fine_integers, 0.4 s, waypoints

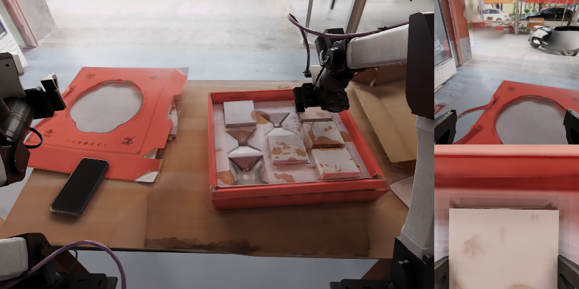R 479 -245 56, 41 4 -91, 9 -100 0, 81. L 347 404 239, 98 21 -2, 21 -98 1, 86. Camera -152 -14 579, 69 4 -73, 3 -100 -3
47860,-24463,5582,-30470,-1344,-6616,8131,34653,40363,23856,-21368,-2409,-20864,8599

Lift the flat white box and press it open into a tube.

47845,-24414,5644,-30448,-1476,-6613,8960,34660,40351,23851,-21374,-2386,-20868,8628
